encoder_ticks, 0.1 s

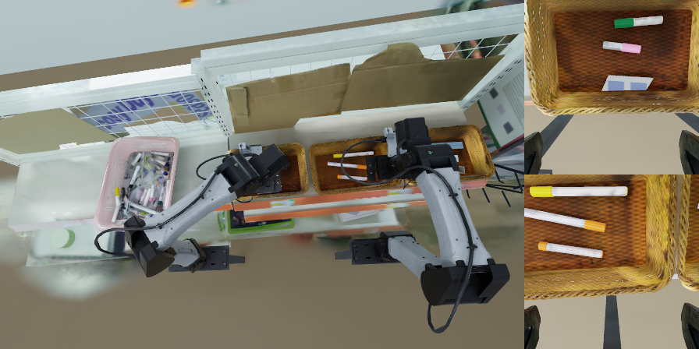R joints 1 68 62 -71 0 0, 227 -305 169, 24 0 -97, 2 -100 0, 98. L joints -54 91 85 -76 -13 -55, 210 80 190, 28 1 -96, 3 -100 -1, 98. Camera -24 -4 957, 31 8 -95, -4 -99 -10
2060,2819,2755,1241,2049,2051,98,1429,3079,3019,1184,1897,1419,98

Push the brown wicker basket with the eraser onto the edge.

2023,2806,2799,1230,2034,1999,98,1426,3078,3047,1169,1864,1415,98
